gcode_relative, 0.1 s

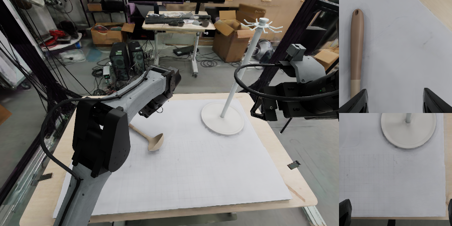R 269 -270 308, 46 2 -89, 2 -100 -1, 98. L 485 72 91, 35 46 -82, 78 -63 -2, 54. Camera 51 -1 554, 66 -5 -75, -5 -100 3

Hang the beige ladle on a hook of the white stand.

T2 G91 G1 X-1.5 Y12.2 Z-7.8 A-0.3 B-0.4 C-0.4 S53.4
